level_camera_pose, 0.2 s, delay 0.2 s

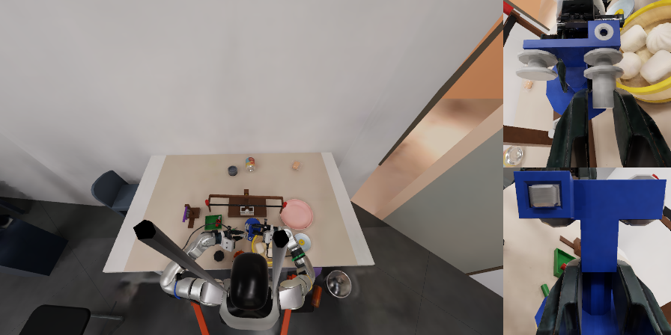R -9 908 347, -99 0 14, 10 -67 73, 20. L -46 895 308, 90 37 25, -9 69 -71, 16. Camera 1077, 0 78 63, 100 0 0
R498727337401500514510433573020 L488724327590537525491569429016

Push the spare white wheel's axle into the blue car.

R498727337401500514510433573000 L489723327590536526493570429030
